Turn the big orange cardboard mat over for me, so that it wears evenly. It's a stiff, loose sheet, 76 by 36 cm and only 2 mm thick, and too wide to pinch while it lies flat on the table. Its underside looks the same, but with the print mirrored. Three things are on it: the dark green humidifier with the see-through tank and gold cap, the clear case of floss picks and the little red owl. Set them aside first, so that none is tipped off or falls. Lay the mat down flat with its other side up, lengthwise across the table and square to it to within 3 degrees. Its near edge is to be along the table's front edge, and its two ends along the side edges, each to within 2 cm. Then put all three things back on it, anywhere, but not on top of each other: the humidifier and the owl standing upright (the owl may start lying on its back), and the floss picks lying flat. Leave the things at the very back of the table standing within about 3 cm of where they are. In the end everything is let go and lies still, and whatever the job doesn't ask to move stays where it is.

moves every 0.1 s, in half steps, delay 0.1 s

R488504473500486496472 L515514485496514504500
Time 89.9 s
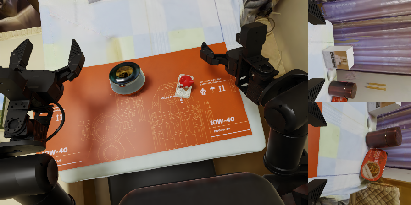C578 R552662339478560577596501527108e588652222 L437625323500525597600501499108e442656194

R478506446501474492472 L531526468491526507500
R474512424497460488476 L523536458487536511500
R469514413495452488488e627442468 L522538454485546511500e400462452
R477510414495450488500e634424481 L499538458485548515500e382448465
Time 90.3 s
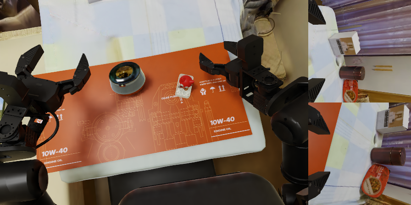C578 R546663328464562569588497548082e601647218 L445630316522531592597505475108e432653189

R481512414491446489500 L487536465483548515500
R484508421489448491500 L488530471481548515500
R486504425487450491500 L490524475481550515500
R487500433489458491500 L504522478481550517500
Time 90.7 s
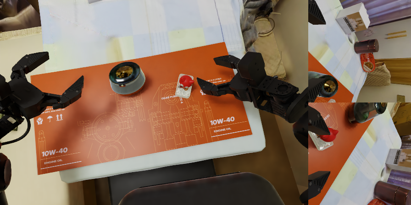C578 R540664310444569547562498578081e623631217 L446637308551546573580508440108e409641187

R488498443491468491500 L518526479481550517500
R493498467494482496500 L544526475479548514500
R499498492e514480505 L554528474479544516500
L560524475483540515500
